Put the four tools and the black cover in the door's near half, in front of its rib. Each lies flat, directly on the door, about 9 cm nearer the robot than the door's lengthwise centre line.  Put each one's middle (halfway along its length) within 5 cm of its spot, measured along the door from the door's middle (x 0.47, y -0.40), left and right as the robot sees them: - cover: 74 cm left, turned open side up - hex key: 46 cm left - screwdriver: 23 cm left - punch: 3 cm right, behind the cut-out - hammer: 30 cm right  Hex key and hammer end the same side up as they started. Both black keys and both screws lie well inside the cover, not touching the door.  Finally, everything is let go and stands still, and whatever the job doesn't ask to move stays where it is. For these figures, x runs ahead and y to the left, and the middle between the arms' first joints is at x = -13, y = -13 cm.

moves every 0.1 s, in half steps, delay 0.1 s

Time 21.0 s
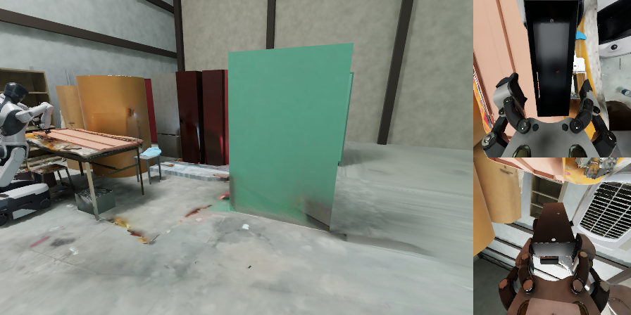C516 R000614999425515564441528424077e000543998 L000613999553584486439526425106e000516999

L508508494
L505504497
L503502496500500500460
L502500499500500500460
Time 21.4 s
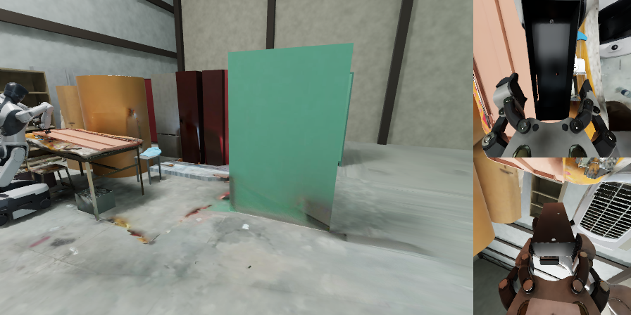C516 R000614999425515564441528424077e000543998 L000615999552584487440526424100e000515999

L502500499500500500460e509494500
L502500499500500500460
L501500497500500500460
L501500497500500500460
